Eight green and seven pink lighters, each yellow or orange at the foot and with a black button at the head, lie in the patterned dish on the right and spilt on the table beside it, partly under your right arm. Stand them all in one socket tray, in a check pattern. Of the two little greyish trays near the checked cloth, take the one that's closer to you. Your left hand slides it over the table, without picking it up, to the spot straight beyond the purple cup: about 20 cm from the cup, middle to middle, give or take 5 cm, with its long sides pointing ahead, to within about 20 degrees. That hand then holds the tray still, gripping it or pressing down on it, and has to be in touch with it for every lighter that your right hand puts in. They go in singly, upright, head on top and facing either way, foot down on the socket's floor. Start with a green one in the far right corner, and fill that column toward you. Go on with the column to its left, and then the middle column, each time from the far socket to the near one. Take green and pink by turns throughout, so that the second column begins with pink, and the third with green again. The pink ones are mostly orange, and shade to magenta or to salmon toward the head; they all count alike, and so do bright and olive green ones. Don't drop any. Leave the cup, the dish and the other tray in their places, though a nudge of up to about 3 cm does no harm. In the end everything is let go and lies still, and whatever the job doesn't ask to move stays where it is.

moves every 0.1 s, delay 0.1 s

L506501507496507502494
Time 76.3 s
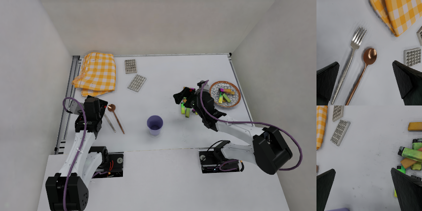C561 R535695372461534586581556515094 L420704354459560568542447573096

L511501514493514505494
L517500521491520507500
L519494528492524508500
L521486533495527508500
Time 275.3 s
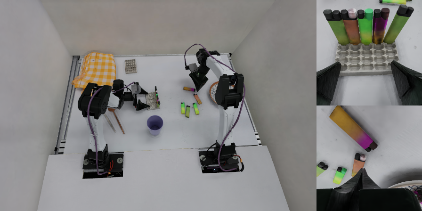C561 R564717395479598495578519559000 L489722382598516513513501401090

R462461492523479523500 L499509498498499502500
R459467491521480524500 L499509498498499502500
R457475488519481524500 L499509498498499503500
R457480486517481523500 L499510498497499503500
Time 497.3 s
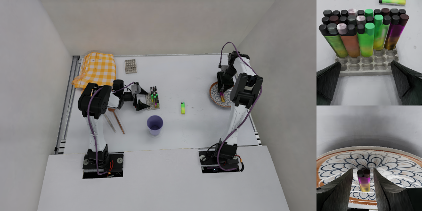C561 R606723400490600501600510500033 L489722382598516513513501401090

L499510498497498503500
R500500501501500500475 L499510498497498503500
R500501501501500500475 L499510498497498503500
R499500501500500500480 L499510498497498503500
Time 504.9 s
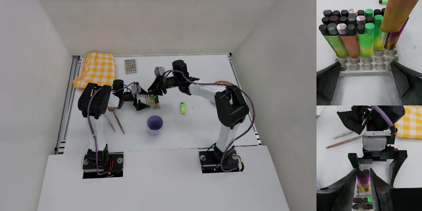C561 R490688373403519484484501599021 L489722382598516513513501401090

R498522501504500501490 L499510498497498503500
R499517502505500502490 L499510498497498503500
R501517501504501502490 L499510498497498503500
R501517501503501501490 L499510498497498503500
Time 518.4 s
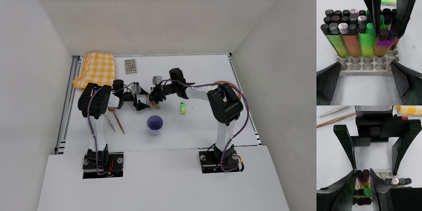C561 R491703374406531489489501599021 L489722382598516512512501401090

R487427496505497507490 L498510500497497503500
R490430500508497508490 L498510500497497503500
R493435502508498508490 L498510500497497503500
R497434503508498508490 L498510500497497503500
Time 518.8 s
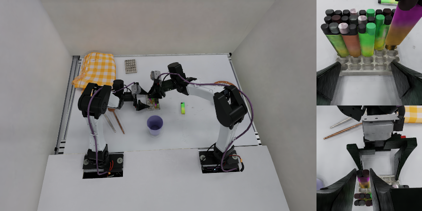C561 R489693372406532487488506599021 L489722382598516512512501401090

R500428504510498509490 L498510500497498503500
R500433504511498509490 L498510500497497503500
R499442504512498509490 L498510500497497503500
R498452505511498509490 L498510500497497503500
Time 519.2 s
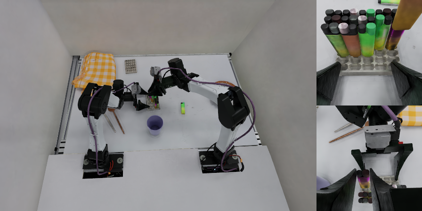C561 R489686371406533486488508599021 L489722382598516512512501401090

R498459505511498509490 L498510500497498503500
R497458507512498510490 L498510500497497503500
R497457508513498510490 L498510500497497503500
R496459507512498510490 L498510500497498503500
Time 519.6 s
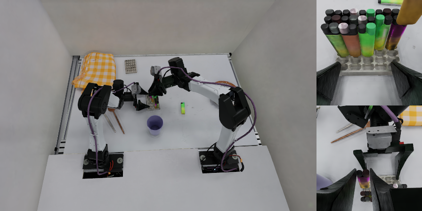C561 R490684371407533486488508599021 L489722382598516512512501401090

R496465505511497509490 L498510500497497503500
R497479503507498506490 L498510500497497503500
R498494501503498503490 L498510500497497503500
R499505500 L498510500497497503500
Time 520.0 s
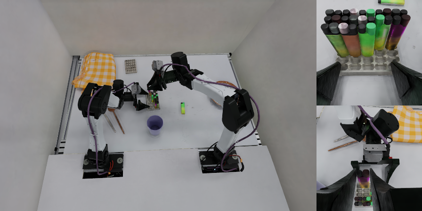C561 R489673372404526488486497599021 L489722382598516512512501401090

R500508500 L498510500497498503500
R500509500 L498510500497497503500
R500509500498501498490 L498510500497497503500
R500509500498501498490 L498510500497497503500
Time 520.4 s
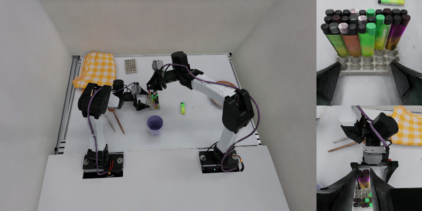C561 R488672372404525487485495599021 L489722382598516512512501401090

R500509500498501498490 L498510500497497503500
R501509501498501498490 L498510500497497503500
R501509501498501498490 L498510500497497503500
R501509501498501498490 L498510500497497503500
R501509500498501498490 L498510500497497503500
R501508500498501498490 L498510500497497503500
R501507500 L498510500497497503500
R501504501 L498510500497497503500
R501503500 L498510500497497503500
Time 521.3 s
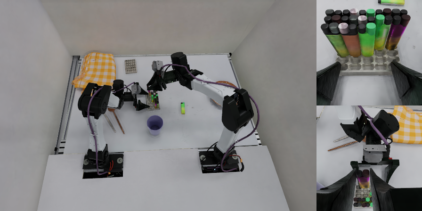C561 R489674372404525487486496599021 L489722382598516512512501401090

L498510500497498503500
L498510500497497503500
L498510500497497503500
L498510500497497503500
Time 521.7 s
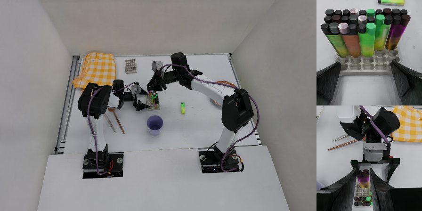C561 R489675372404526487486497599021 L489722382598516512512501401090

L498510500497497503500
R498505499499500504490 L498510500497497503500
R497511498499501508490 L498510500497497503500
R497520498499501507490 L498510500497497503500
R495519501501500506490 L498510500497497503500
R494515505504499506490 L498510500497497503500
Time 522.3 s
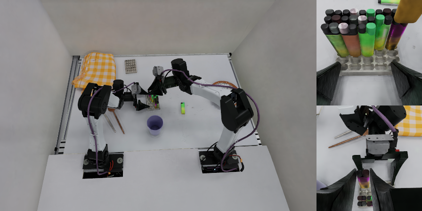C561 R489683371404525488488501599021 L489722382598516512512501401090

R495518505504499504490 L498510500497497503500
R498522503503499503490 L498510500497497503500
R499521502502499503490 L498510500497498503500
R499511503503499504490 L498510500497497503500
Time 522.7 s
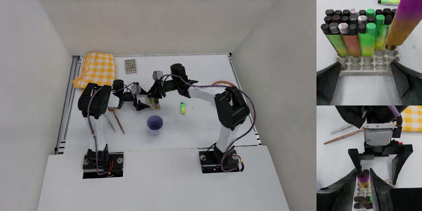C561 R489692371404524488488501599021 L489722382598516512512501401090

R500507503504499504490 L498510500497497503500
R500503503504498504490 L498510500497497503500
R501503502504498504490 L498510500497498503500
R501504501503498504490 L498510500497498503500
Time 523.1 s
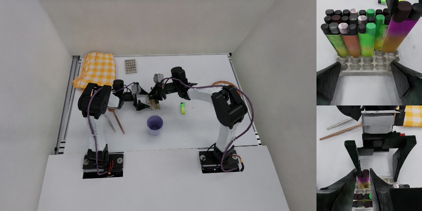C561 R490697372404524490489500599021 L489722382598516512512501401090

R501504500502497503490 L498510500497497503500
R500502500502497503490 L498509500497497503500
R500501500503497504490 L498509500497497503500
R499498499503497504490 L498510500497497503500
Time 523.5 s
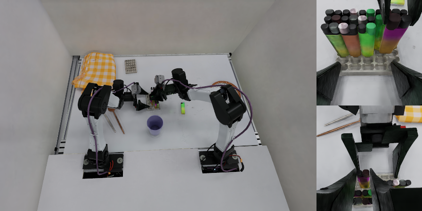C561 R491700373403524490490500599021 L489722382598516512512501401090

R499498499503497504490 L498510500497498503500
R498498499502497503490 L498510500497498503500
R498497499502497503490 L498510500497497503500
R498497498502497503490 L498509500497497503500
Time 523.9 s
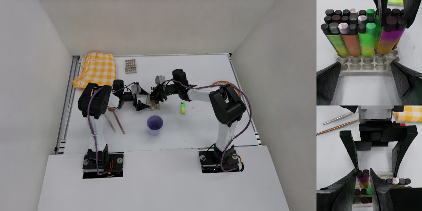C561 R491701373403524490490500599021 L489722382598516512512501401090

R498496498502497503490 L498509500497498503500
R498495498502497503490 L498510500497498503500
R498495498502497503490 L498510500497497503500
R498495498502497503490 L498509500497497503500
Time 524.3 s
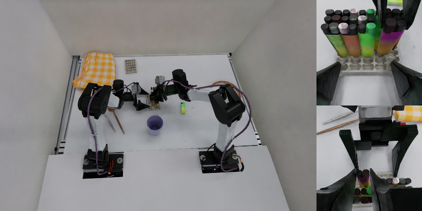C561 R491701373403523490490499599021 L489722382598516512512501401090

R499496498502497502490 L498509500497497503500
R499497499 L498510500497497503500
L498510500497497503500
L498510500497498503500
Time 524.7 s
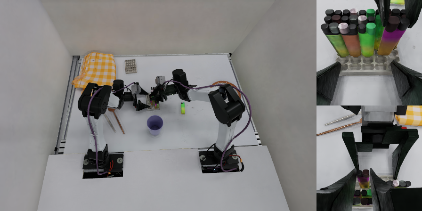C561 R491701373403522488487498599021 L489722382598516512512501401090

L498510500497497503500
L498510500497497503500
L498510500497497503500
R497498502500501495490 L498510500497497503500
R494497502501501490490 L498510500497498503500
R495497503501501491490 L498510500497497503500
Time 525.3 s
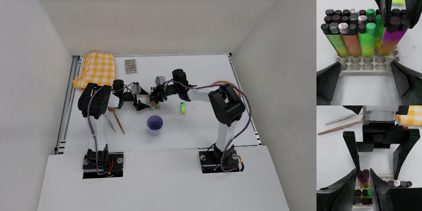C561 R491701373403523487486498599021 L489722382598516512512501401090

R497498503501501493490 L498510500497497503500
R500502499500501495490 L498510500497497503500
R501502500500501496490 L498510500497497503500
R500500502501501498490 L498510500497497503500
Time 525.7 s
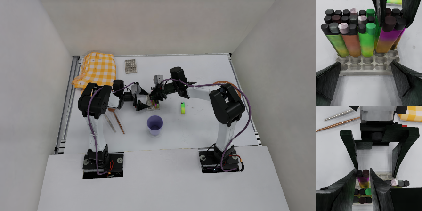C561 R491701373405528487486499599021 L489722382598516512512501401090

R499498503 L499510500497498503500
R498496503 L498510500497498503500
R498496503 L498510500497497503500
R498496503 L498509500497497503500
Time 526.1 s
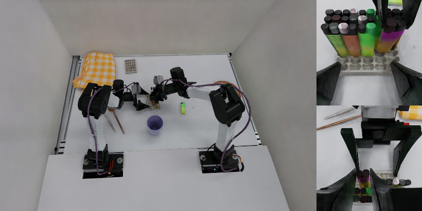C561 R491702373405529487486499599021 L489722382598516512512501401090

R498496503 L498510500497497503500
R498496502 L498510500497498503500
R498497501 L498510500497497503500
R499498500 L498510500497497503500
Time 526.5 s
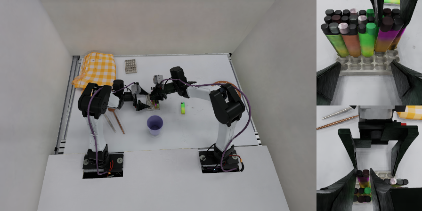C561 R491701374405530488487498599021 L489722382598516512512501401090

R499498499 L498510500497497503500
R499498499 L498510500497498503500
R499498498 L498510500497497503500
R499498498 L498510500497497503500
R499498499 L498510500497497503500
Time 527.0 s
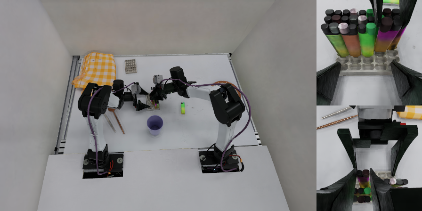C561 R491701374405530488487498599021 L489722382598516512512501401090

R500498500 L498510500497497503500
R500498500 L498510500497497503500
R500498500 L499510500497498503500
L498510500497498503500
L498509500497497503500
L498510500497497503500
L498510500497497503500
L498510500497497503500
L498510500497497503500
L498510500497497503500
L498510500497497503500
L498510500497497503500
R501500499 L498510500497497503500
R502502499 L498510500497497503500
R502503499 L498510500497498503500
R502504498 L498510500497497503500
R502506498 L498510500497497503500
R503508498 L498510500497497503500
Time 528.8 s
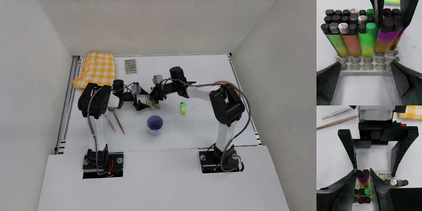C561 R491701374405530488487498599021 L489722382598516512512501401090

R503510498 L498510500497497503500
R503511497 L498510500497497503500
R502513497 L498510500497497503500
R502513497 L498510500497497503500
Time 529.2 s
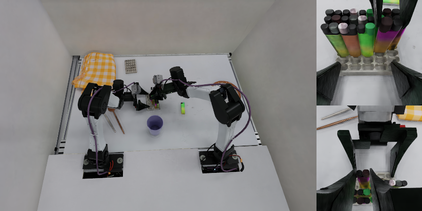C561 R491701374405529488487497599021 L489722382598516512512501401090

R501514498 L498510500497497503500
R500514497 L498510500497497503500
R501514498 L498510500497498503500
R501514497 L498510500497498503500
R501514497 L498510500497497503500
R501514497 L498509500497497503500
R501514497 L499510500497498503500
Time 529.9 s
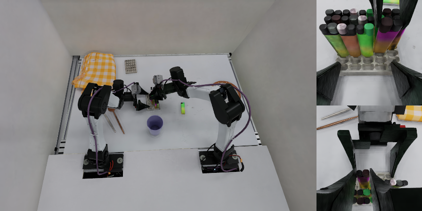C561 R491701374405529489487496599021 L489722382598516512512501401090

R501514498 L498510500497498503500
R500512498 L498510500497497503500
R500511499 L499509500497497503500
R501508499 L498510500497497503500
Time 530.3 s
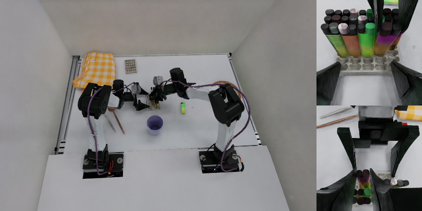C561 R491703374405529489487496599021 L489722382598516512512501401090

R501504498 L498510500497498503500
R501502498 L498510500497498503500
R501502498 L498510500497497503500
L498509500497497503500
L498509500497497503500
L498510500497497503500
R500502499 L498510500497497503500
R500502499 L498510500497497503500
R500502499 L498510500497497503500
R500502499499500499514 L498510500497497503500
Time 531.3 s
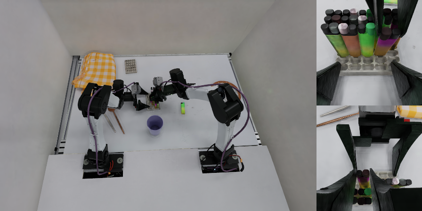C561 R491704374405529488487497599021 L489722382598516512512501401090

R500501500 L498510500497497503500
L498510500497498503500
R500500501500501500493 L498510500497498503500
R501498502500501500492 L498510500497497503500
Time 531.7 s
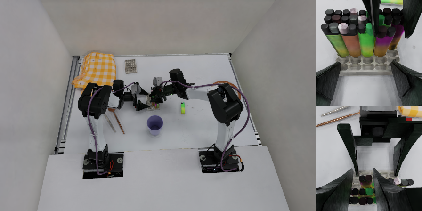C561 R491704373405530488487498599032 L489722382598516512512501401090

R501496502500501500493 L498509500497497503500
R502492501 L498510500497497503500
R504486502 L498510500497497503500
R510479502 L498510500497497503500
R516471502 L498510500497497503500
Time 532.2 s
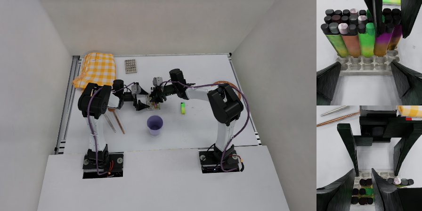C561 R491705373405530488487498599027 L489722382598516512512501401090

R528463504 L498510500497497503500
R537456507503500502500 L498510500497497503500
R535459509499503500509 L498510500497498503500
R527464507494506497509 L498510500497498503500
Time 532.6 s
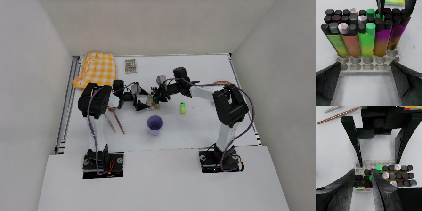C561 R499702374406533489490503599027 L489722382598516512512501401090

R519473503489508494508 L498510500497497503500
R516480501486510491500 L498509500497497503500
R519483504485513489500 L498509500497497503500
R521482507485516488500 L498510500497497503500
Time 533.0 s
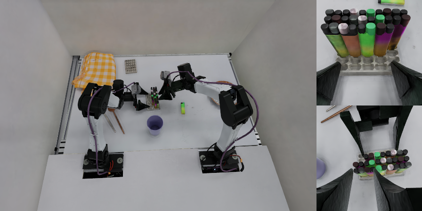C561 R504699374409540490496516599033 L489722382598516512512501401090

R522482508485517488500 L498510500497497503500
R524482508485518488500 L498510500497497503500
R524482509485518488500 L498510500497497503500
R523482508485518488500 L498510500497498503500
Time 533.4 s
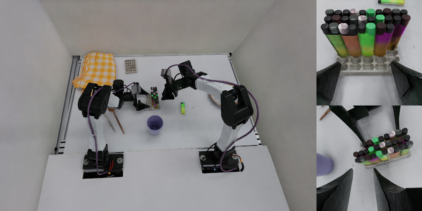C561 R509700374414551494513532594033 L489722382598516512512501401090

R523483508485518487500 L498510500497497503500
R523487508485518487500 L498510500497497503500
R524491507485519486500 L499510500497498503500
R524495507484519486500 L498510500497498503500
